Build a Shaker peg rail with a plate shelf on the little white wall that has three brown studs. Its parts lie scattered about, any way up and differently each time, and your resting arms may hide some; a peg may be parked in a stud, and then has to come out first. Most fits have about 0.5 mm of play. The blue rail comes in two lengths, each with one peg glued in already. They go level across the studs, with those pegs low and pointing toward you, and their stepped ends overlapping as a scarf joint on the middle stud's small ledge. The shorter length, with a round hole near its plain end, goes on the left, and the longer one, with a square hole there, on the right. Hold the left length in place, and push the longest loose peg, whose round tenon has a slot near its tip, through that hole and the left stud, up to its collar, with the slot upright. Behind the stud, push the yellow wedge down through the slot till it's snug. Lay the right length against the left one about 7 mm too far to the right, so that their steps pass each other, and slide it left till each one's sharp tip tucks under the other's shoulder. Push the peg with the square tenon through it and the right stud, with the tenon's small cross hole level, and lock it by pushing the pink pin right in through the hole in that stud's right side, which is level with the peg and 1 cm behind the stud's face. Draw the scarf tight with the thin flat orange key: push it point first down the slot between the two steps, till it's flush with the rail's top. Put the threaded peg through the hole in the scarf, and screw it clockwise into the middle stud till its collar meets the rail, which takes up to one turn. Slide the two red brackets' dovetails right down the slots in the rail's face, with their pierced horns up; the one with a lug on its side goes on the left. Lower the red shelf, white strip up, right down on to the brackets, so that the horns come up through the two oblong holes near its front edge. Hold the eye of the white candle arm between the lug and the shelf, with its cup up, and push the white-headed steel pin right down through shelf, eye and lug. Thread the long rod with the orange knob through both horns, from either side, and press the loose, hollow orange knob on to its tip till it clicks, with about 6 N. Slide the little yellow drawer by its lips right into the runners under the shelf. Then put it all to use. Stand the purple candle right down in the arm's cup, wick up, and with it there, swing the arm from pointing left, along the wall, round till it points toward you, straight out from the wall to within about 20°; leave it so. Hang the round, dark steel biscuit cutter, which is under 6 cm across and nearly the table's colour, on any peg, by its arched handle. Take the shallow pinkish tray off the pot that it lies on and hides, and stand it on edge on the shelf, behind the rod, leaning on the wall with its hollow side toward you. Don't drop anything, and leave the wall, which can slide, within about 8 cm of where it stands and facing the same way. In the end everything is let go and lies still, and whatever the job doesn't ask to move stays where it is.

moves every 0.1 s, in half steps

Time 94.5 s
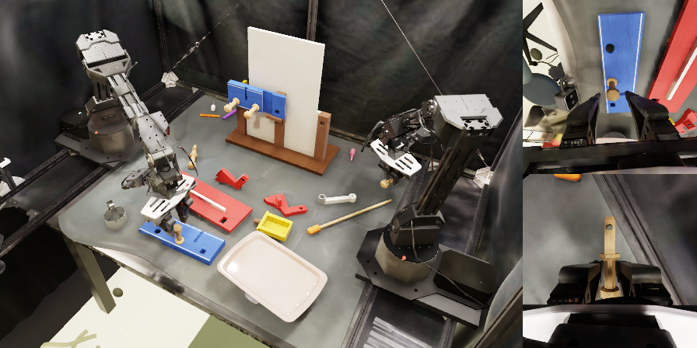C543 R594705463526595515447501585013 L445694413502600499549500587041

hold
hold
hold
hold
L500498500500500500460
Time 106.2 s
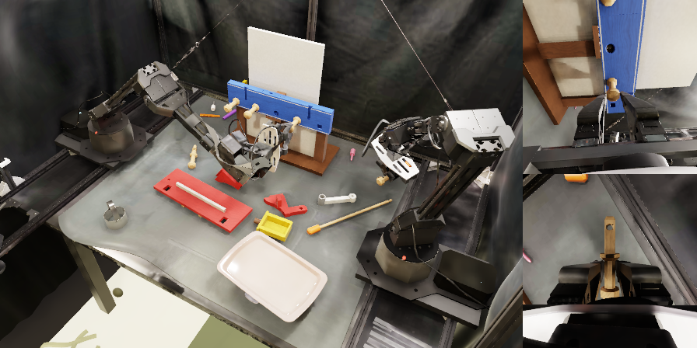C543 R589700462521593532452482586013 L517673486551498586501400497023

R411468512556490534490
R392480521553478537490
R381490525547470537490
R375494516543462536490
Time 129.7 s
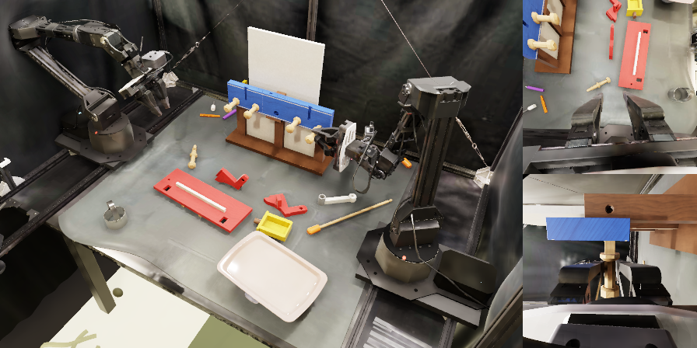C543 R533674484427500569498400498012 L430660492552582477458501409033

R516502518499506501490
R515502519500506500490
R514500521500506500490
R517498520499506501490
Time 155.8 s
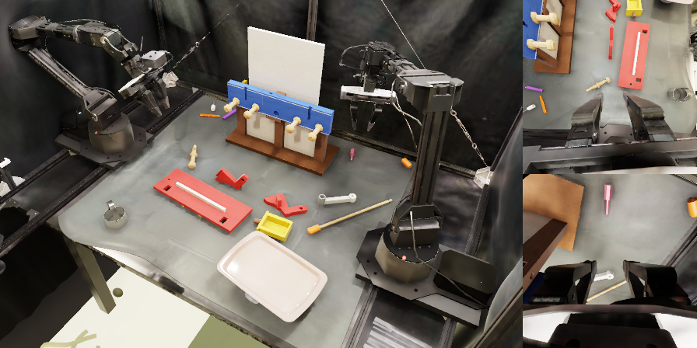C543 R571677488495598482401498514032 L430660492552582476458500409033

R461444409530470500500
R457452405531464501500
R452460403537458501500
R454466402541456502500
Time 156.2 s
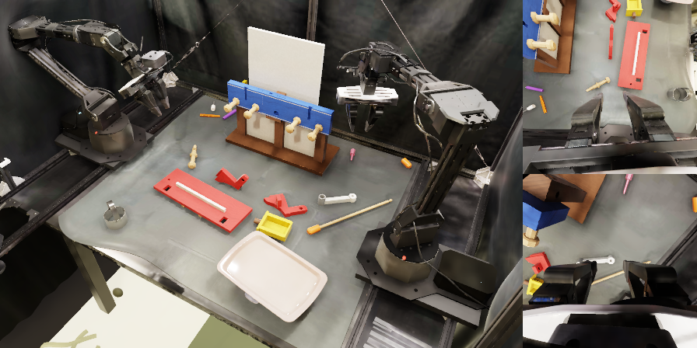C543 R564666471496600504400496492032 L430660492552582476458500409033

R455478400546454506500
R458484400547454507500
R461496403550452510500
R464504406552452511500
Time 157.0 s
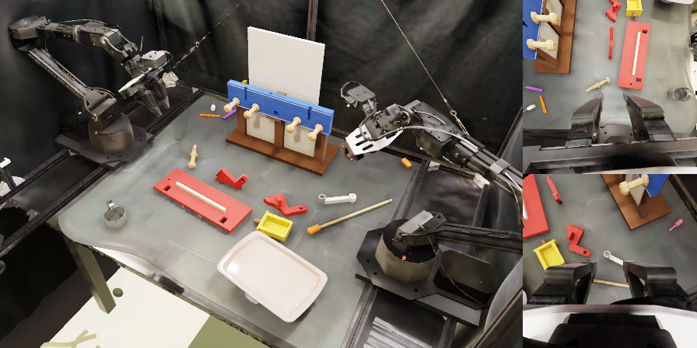C543 R551660440464580549421502439032 L430660492552582476458500409033

R465522474503470497500
R471520482500478494500
R481520494495488493500
R484518499495494493500
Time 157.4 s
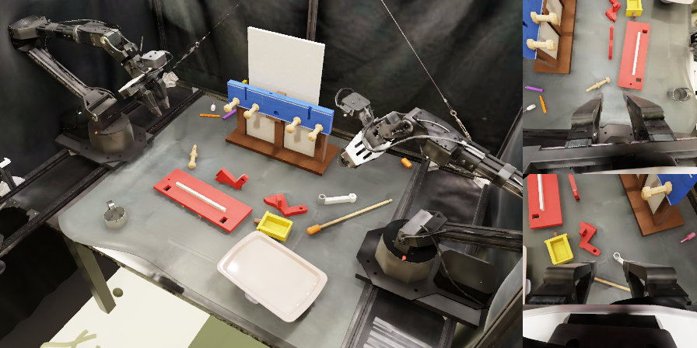C543 R547660437459578547429504430032 L430660492552582476458500409033

R490516505494500495500
R492516506494500495500
R492518506494500495500
R492518506494500495500
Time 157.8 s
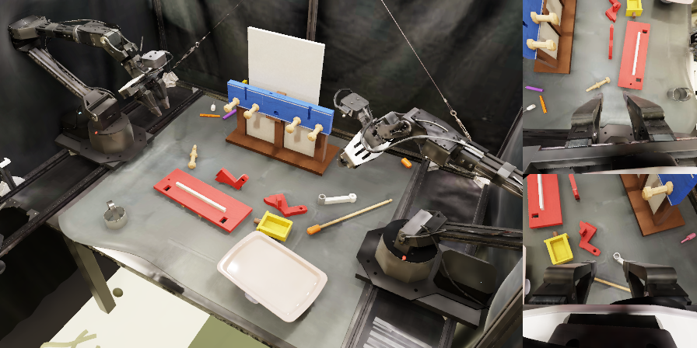C543 R547661437459579546429505430032 L430660492552582476458500409033

R493514505496500496500
R496508502
R497504500
hold
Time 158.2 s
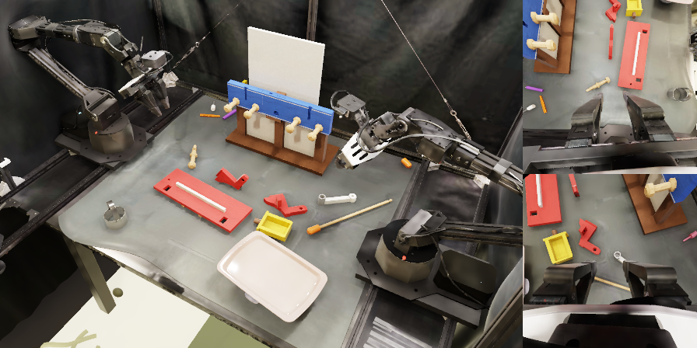C543 R546662437460580545429504430032 L430660492552582476458500409033

hold
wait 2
R500482500 L500484500500500497500
R500466500501500501500 L501466501
R503432500504500504500 L497434503498500493500
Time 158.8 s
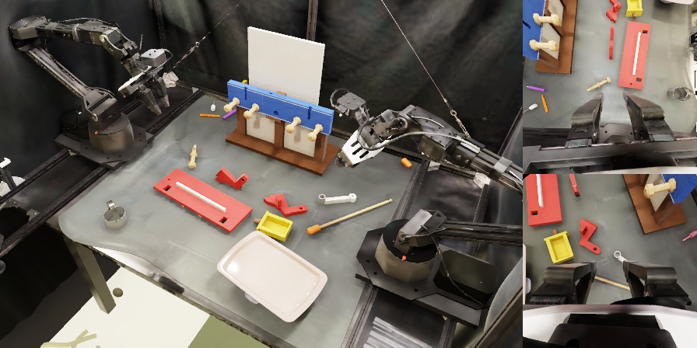C543 R546660437460580545429504430032 L429658493552582477458501409033

R506408497507500507500 L496408502497500492500
R510392492509500508500 L489394506495500490500
R514390488509500508500 L483392507495500490500
R515402486509500508500 L481404507495500490500
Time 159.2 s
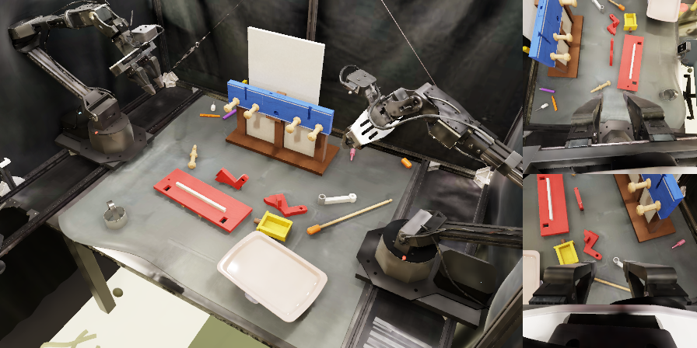C543 R548644436458577548429504430032 L427642494556579475458501409033

R516414485507500507500 L479418508495500490500
R515434486506500505500 L483438507497500492500
R512448489506500505500 L486452506498500493500
R508468494504500504500 L492468503
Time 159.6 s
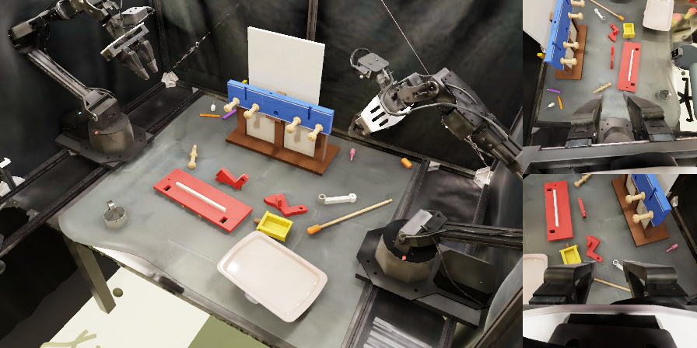C543 R550635433456575549429504430032 L425633495559577475459501409033

R506480497 L494480500
R503486500 L497488497
R503488500 L497490497
R503488500 L499492499
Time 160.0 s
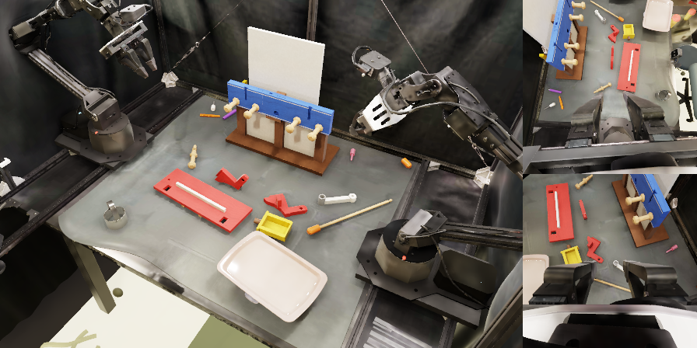C543 R550634433455574550429504430032 L425632495559577475459502409033

R503492500 L499492499
R501494501 L499492499
L499496499
hold
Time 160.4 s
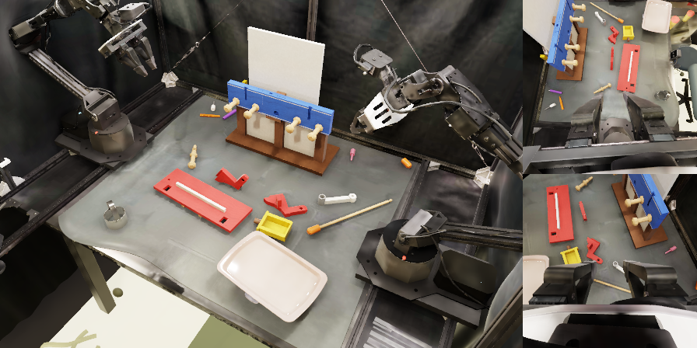C543 R550633433455574550429504430032 L424631495559576474458502409033

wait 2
R505508512501506499500 L506516497
R510516528503512497500 L511530494500500503500
R515528546495524493500 L517564491502500507500
R519540560485532489500 L521590489503500511500
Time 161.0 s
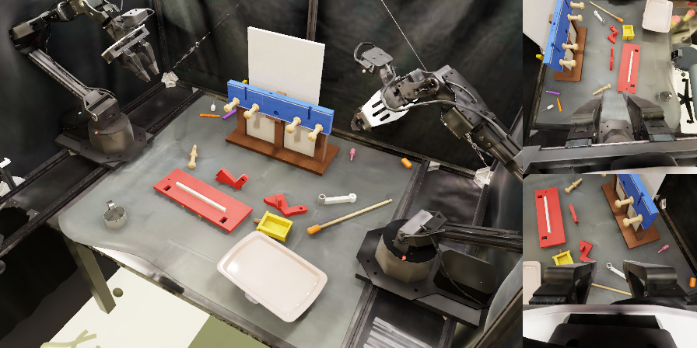C543 R552634438461575554423505436032 L426636494559576474458501409033

R517548574465540482500 L522606490505500512500
R517548583452544478500 L518610492505500512500
R516546590444546479500 L512598495505500510500
R516548593442546480500 L507588498505500510500
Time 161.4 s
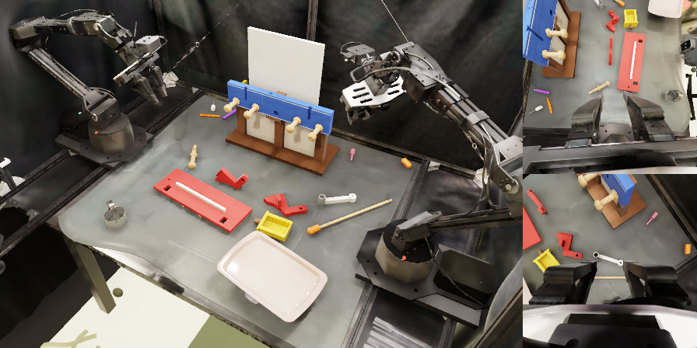C543 R555643453484592537409502458032 L429652492554580475458500409033

R523552596445544480500 L503568500503500508500
R529554599449544481500 L501554501503500506500
R541558601458542484500 L500536503
R546562601462540485500 L499522504
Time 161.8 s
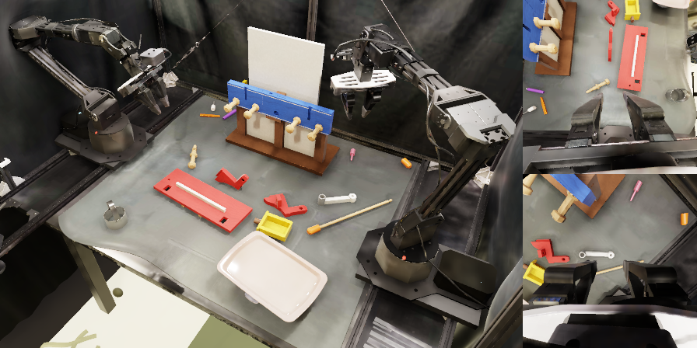C543 R561654470501600509402503482032 L430659492553581475458500409033

R552566601467538486500 L499516504
R553570599470536489500 L499512504
R550574594474534493500 L499512504
R546574592477532496500 L499512504
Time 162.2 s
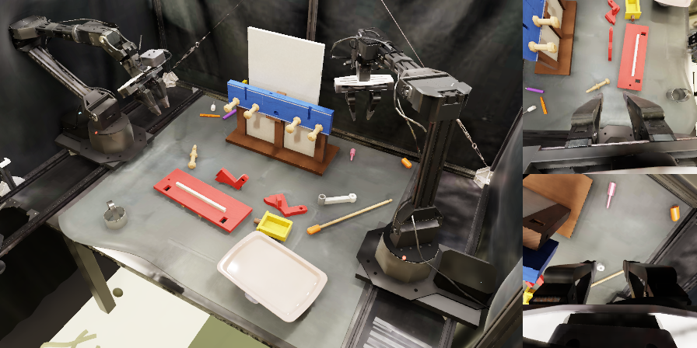C543 R570669488508599488400508502032 L430659492553581476458500409033

R537574584480528501500 L500510503
R528572579482526505500 L500506503
R519572571483524509500
R513570566485522511500
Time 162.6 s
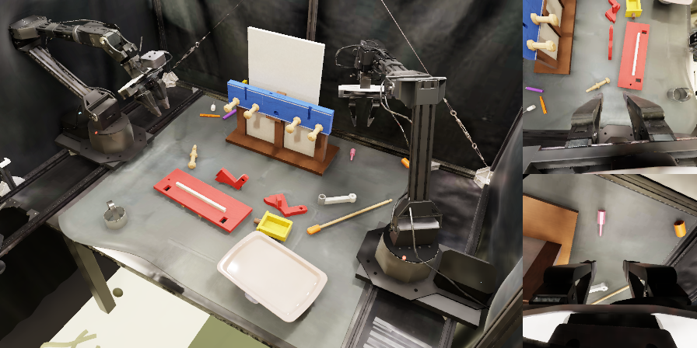C543 R575685502502596473401506515032 L430660492552582476458500409033

R503560554488516513500
R498550544491514513500
R496544529493510510500
R495540517496508507500
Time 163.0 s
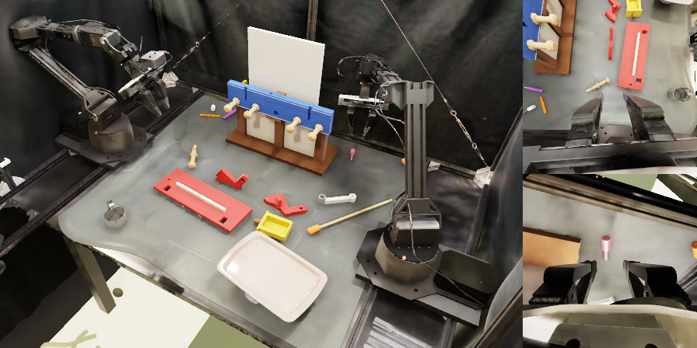C543 R575697509494594466402501522032 L430660492552582476458500409033

R493528505499504504500
R490516499
R493498499
R494488495
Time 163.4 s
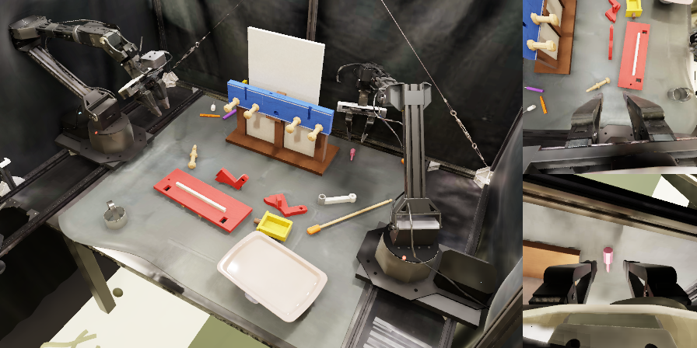C543 R574705509492593464403500523032 L430660492552582476458500409033

R496482496
R496480496
R496478499
R497478497
R497478500
